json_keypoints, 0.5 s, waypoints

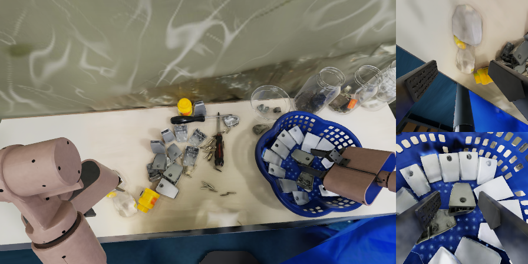R 558 -161 39, 45 45 -77, 71 -70 1, 62. L 432 423 103, 3 0 -100, 68 -74 2, 82. Camera 376 173 667, 40 2 -91, 1 -100 -1
{"right": {"points": [503.4, -215.7, 130.6, 528.6, -132.4, 38.3, 587.2, -190.2, 38.9]}, "left": {"points": [427.7, 423.0, 222.7, 466.2, 385.6, 103.9, 397.1, 460.6, 101.7]}}

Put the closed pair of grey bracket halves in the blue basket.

{"right": {"points": [498.2, -226.4, 194.6, 523.3, -143.2, 101.9, 582.2, -201.8, 102.5]}, "left": {"points": [427.7, 423.2, 222.7, 466.2, 385.6, 104.0, 397.1, 460.6, 101.6]}}
